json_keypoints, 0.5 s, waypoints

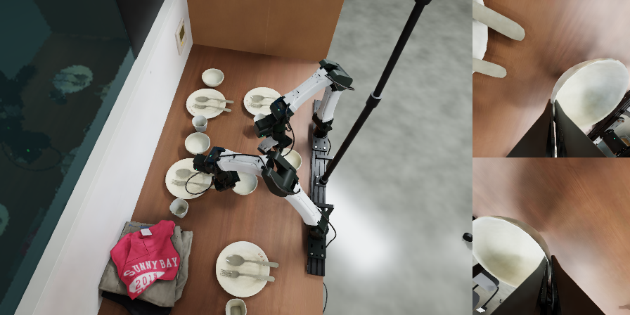R 186 -73 89, -16 18 -97, 70 -68 -24, 7. L 369 118 70, -23 -12 -97, -85 -46 25, 6. Camera 255 695 1252, 8 -52 -85, -99 -16 0
{"right": {"points": [204.9, -94.7, 205.1, 176.5, -63.5, 92.0, 195.3, -81.8, 85.4]}, "left": {"points": [396.0, 132.4, 186.1, 357.7, 112.4, 73.4, 380.0, 124.5, 66.7]}}

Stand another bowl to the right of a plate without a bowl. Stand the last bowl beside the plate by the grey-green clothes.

{"right": {"points": [273.7, -173.0, 250.1, 275.4, -137.5, 135.0, 276.6, -157.0, 130.8]}, "left": {"points": [361.2, 222.1, 205.7, 328.1, 230.3, 90.2, 347.3, 226.6, 86.2]}}
